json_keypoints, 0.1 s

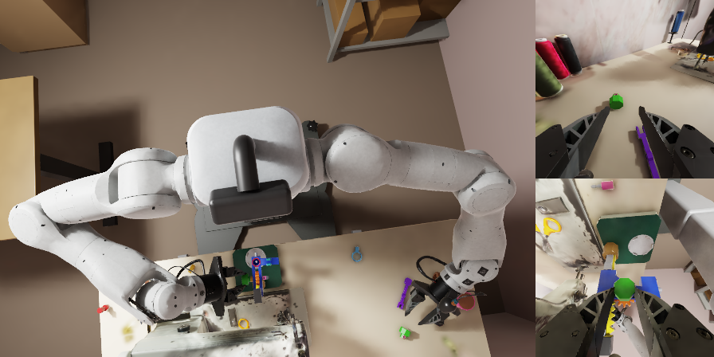R 249 -69 136, 5 67 -74, -100 7 0, 30. L 448 423 55, 65 -56 -51, -67 -75 -3, 51. Camera 113 18 1047, -16 2 -99, 14 99 0
{"right": {"points": [243.4, -148.5, 225.0, 274.1, -70.4, 135.7, 224.4, -67.0, 135.5]}, "left": {"points": [369.4, 491.1, 116.2, 423.9, 396.9, 54.4, 471.2, 450.0, 56.2]}}

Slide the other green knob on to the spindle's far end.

{"right": {"points": [243.5, -148.7, 224.9, 259.3, -69.5, 135.6, 239.3, -68.1, 135.4]}, "left": {"points": [373.7, 491.8, 101.6, 434.3, 402.3, 38.4, 477.9, 459.0, 40.2]}}
